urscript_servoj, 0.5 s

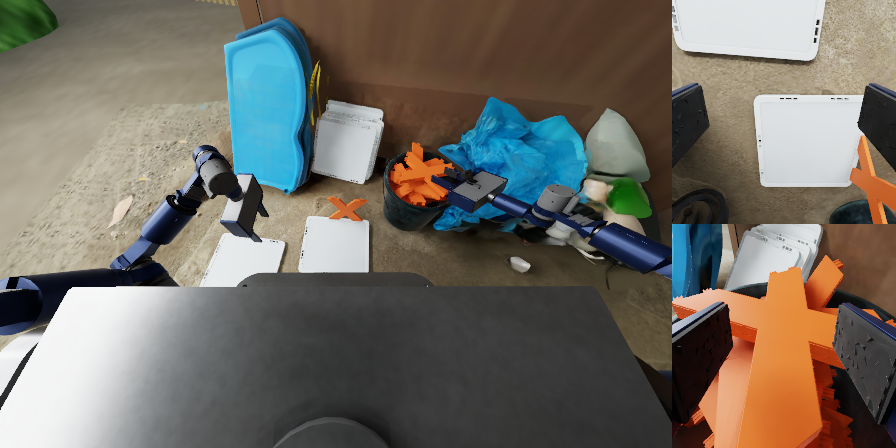R joints -62 29 36 -87 -23 -10 83, 632 -371 313, 78 52 -35, 55 -83 0, 56. L joints -112 -83 135 -107 -25 115 -139, 449 244 275, 0 -5 -100, 100 -8 1, 86. Torso joints 13. Base. Camera 119 -2 906, 47 0 -88, 0 -100 0
servoj([-1.0856, 0.5145, 0.6305, -1.5266, -0.4101, -0.1789, 1.4458]) # right
rq_move(89) # right
servoj([-1.9599, -1.4492, 2.3647, -1.8754, -0.4317, 1.9986, -2.4260]) # left
rq_move(0) # left
set_torso([0.013])
set_base([0.000, 0.000, 0.0000])

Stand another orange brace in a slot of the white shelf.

servoj([-1.1450, 0.5688, 0.6944, -1.4608, -0.4229, -0.2221, 1.4018]) # right
rq_move(94) # right
set_base([0.000, 0.000, -0.0002])
